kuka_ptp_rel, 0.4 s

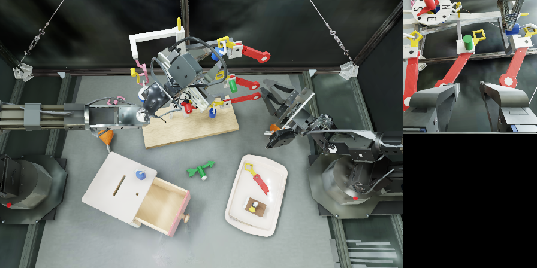R joints -29 -28 76 18 -54 -96, 206 -209 230, 68 73 6, 2 -10 99, 29. L joints 9 9 8 -69 -40 81, 218 -71 330, 70 -71 -1, 68 67 30, 22. Camera -196 -27 821, 42 -2 -91, -2 -100 1

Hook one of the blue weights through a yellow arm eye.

R: GRIP(29.1)
L: PTP_REL {A1 0.36, A2 0.10, A3 0.57, A4 0.28, A5 0.45, A6 -1.40}
L: GRIP(7.5)
